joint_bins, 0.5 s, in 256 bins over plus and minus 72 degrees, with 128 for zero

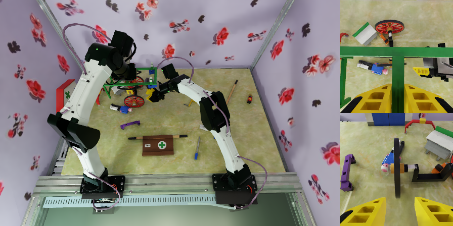R joints 32 143 121 -30 -51 -45, 443 109 101, -6 86 -50, 100 7 -1, 32. L joints -23 108 126 -80 -11 -20, 409 173 295, 49 0 -87, 1 -100 0, 12. Camera -106 -5 847, 50 -1 -86, -1 -100 0

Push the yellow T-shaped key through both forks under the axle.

131 133 134 130 130 131 91 128 128 128 128 128 128 0
